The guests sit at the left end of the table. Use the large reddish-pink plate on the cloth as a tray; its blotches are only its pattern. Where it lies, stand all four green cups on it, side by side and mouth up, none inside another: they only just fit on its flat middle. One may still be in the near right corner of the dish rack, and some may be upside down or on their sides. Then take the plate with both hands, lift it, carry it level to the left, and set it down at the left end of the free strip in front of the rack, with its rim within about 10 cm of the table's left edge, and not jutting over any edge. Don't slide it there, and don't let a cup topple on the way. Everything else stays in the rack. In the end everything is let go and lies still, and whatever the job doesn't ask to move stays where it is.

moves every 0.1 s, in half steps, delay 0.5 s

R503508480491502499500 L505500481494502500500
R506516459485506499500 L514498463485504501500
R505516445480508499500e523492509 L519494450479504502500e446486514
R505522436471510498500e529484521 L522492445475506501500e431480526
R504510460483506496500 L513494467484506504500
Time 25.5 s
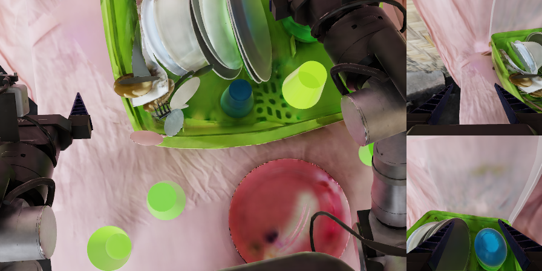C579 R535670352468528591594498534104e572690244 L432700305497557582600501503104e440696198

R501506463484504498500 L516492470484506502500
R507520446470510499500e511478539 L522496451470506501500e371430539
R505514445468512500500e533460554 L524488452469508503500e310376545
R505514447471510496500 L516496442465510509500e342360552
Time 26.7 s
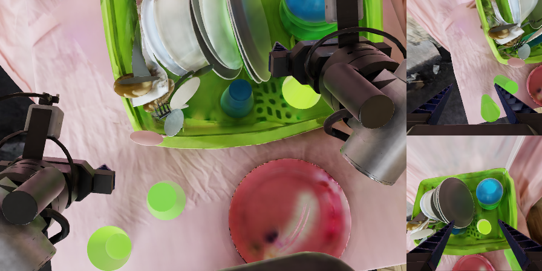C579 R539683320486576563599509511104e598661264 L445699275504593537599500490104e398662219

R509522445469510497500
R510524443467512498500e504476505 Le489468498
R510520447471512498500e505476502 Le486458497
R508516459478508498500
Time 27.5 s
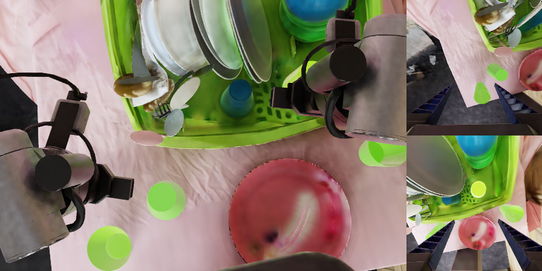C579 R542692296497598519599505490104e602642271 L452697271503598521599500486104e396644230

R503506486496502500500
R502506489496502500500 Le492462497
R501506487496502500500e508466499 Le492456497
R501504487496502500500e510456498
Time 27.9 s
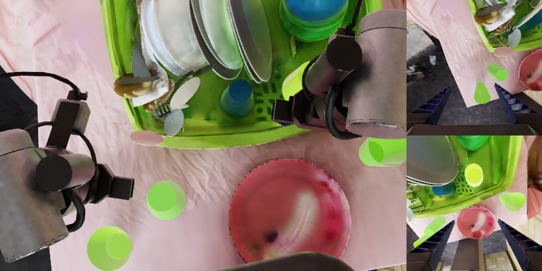C579 R543695288499600506599502485104e603639271 L452696271503598521599500485104e395640230

R505502490497500497500
R502504489496500500500
R502502493e504484499 Le497474497
Re502484499 Le497478499
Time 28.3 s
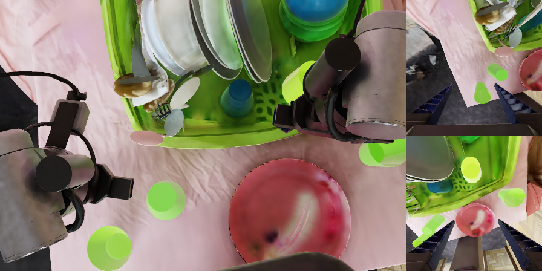C579 R543696286499600503599501484104e604637270 L452697271503598520599500486104e394636229

hold
hold
hold
R520506501496498500494 L507506523507512495500
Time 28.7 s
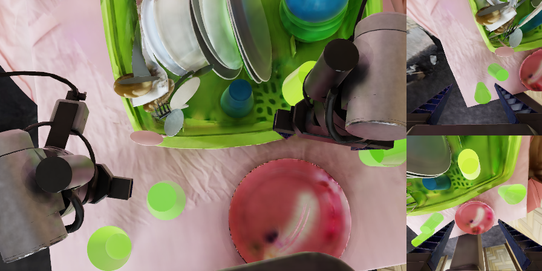C579 R544697284499600500598501483104e605632270 L452697270503598520599500486104e394634229

R543510505494498500494 L513512544514524491500
R559512509489498500500 L517520534514526491500
R566514509487496501500 L524522519514526491500
R549512509492500501500e523476476 L520516507508518493500
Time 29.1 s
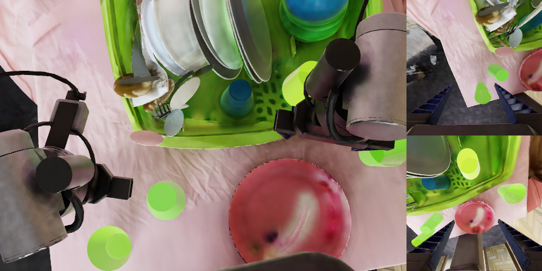C579 R544697283499600500598501483104e606630269 L451697270503598521599500486104e393632229

R550512507489500500500e518476480 L518514497508516493480
R563512508485496501500 L523514493512522491480
R564512510487498501500 L520514490510522494490
R563514508487498499500 L519514488510520494500
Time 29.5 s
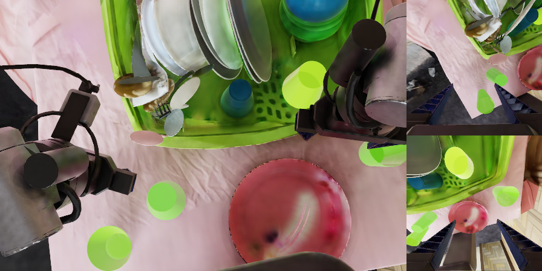C579 R553699284499600494599500487098e610629265 L455699277513595528595496468104e392634227

R567516507485496499500 L522514485512522491500
R561514509487498501500 L520512484510520492500
R546526504491500499500 L521514481510524492500
R539540500492500501500 L525516475514530491500
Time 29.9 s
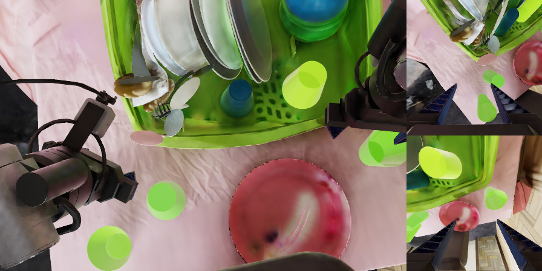C579 R565701286499599485600500491098e614625261 L460702277523592532589494454085e390636222

R521528498 L524516467515530488500
R509508501 L524514463515532488500
Re497486503 L519514461514530491500
Re497484503 L516512464512524491500e492496462
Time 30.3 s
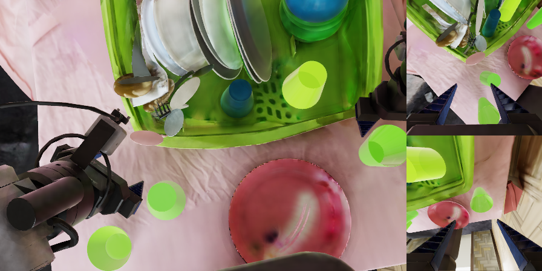C579 R577704287499597476600500495098e616626259 L465704275534587536579493440084e388636216

L512510470508518493500e496498472
L510510481506512493500
L508512488505510496500
L506514489502508499500
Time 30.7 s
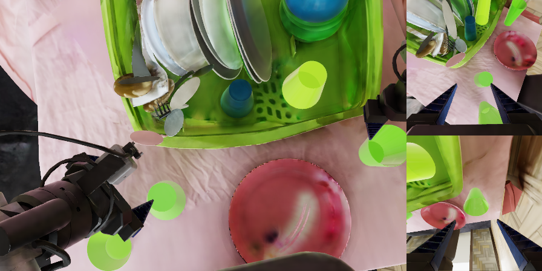C579 R580708287499596473600500495098e616627259 L471707269550579535562496422084e385635208

L506512493502506499500
L506510493503504497500
L506510493503504497500
L506510493502506499500
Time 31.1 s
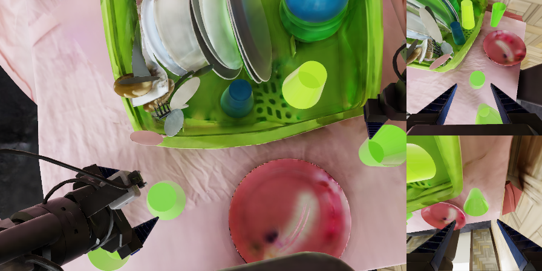C579 R581708287499596473600500495098e616626259 L474708263558574533551499414084e384634202

L505510496502506499500
L503506497
Re497490503
Re497490503
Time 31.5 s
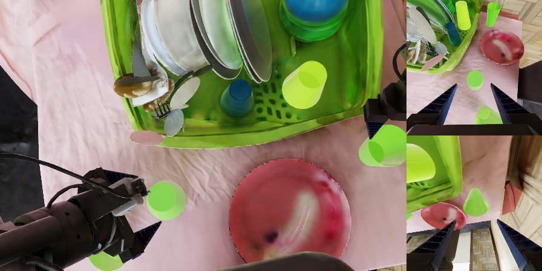C579 R581708287499596473600500495098e616626259 L475710262561572532547500412084e385636202

hold
hold
hold
hold
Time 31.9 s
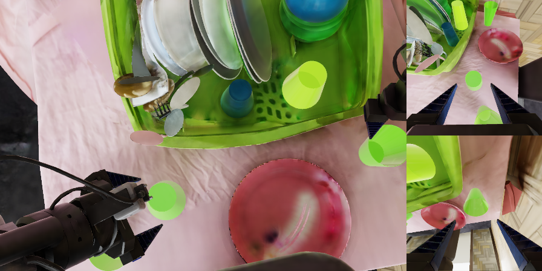C579 R581708287499596473600500495098e616625259 L476712261562572531544501410084e385637202

hold
hold
R500524496
R502548493
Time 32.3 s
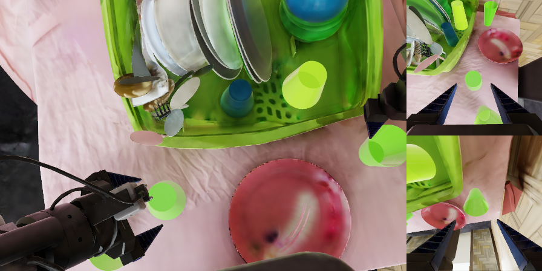C579 R581708287499596473600500495098e615624259 L476712261562572531544500410084e385637202

R502554489
R500548489
R501542491
R501536491
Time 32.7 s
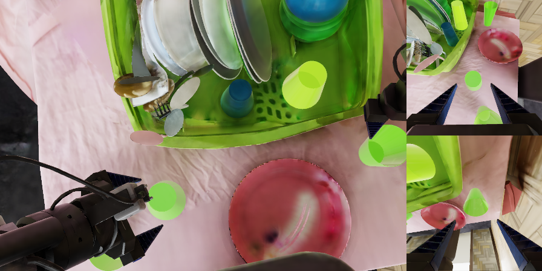C579 R581709287499597474600500495098e615625259 L476712261562572531544500410084e385637202

R502528495
R500522496
R500514496499500498460
R501506497499500498460
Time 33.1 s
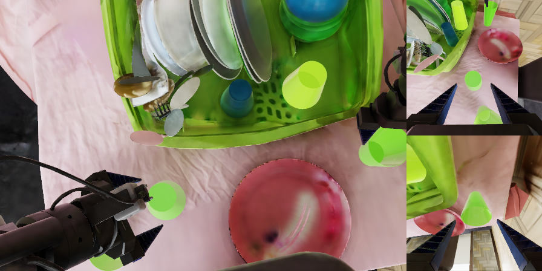C579 R581719286499597474600500495098e615628260 L476712261562572531544500410084e385637202

R499502498500500500460
R499500498500500500460
R499500498500500500460
R499500498500500500460
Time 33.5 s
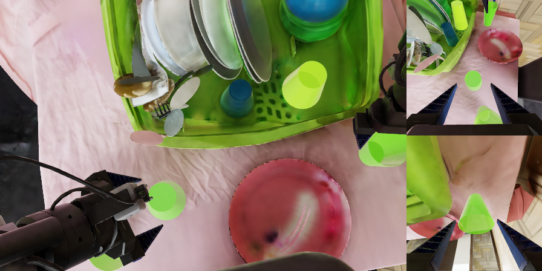C579 R581724285499596474600500495091e615631260 L476712261562572531544500410084e385637202

R499474498
R499446498
R479432478500496500490
R457432450500494500490
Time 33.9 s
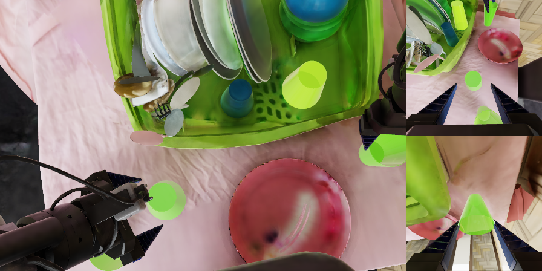C579 R581724285499596474600500495076e615631260 L476712261562572531544500410084e385637202

R452456441501492502490
R457480444503490501490
R458488441500492500490
R473492463
